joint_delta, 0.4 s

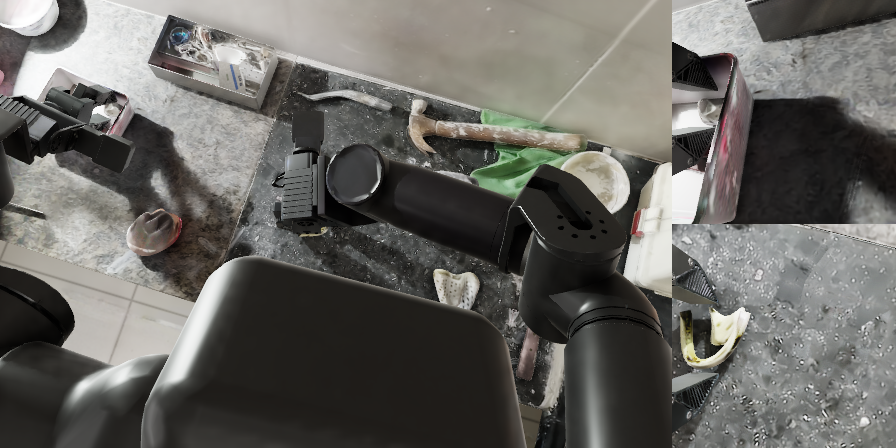R joints 120 -179 -77 -71 -135 25 -64, 289 104 15, 0 0 -100, 31 -95 0, 63. L joints 20 47 8 -88 -54 -8 -38, 367 522 28, 49 10 -87, -87 17 -47, 33. Camera 107 1 977, 20 7 -98, 32 -95 0

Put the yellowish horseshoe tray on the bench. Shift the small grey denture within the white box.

R490512488465487495473502 L530506528469510500487501
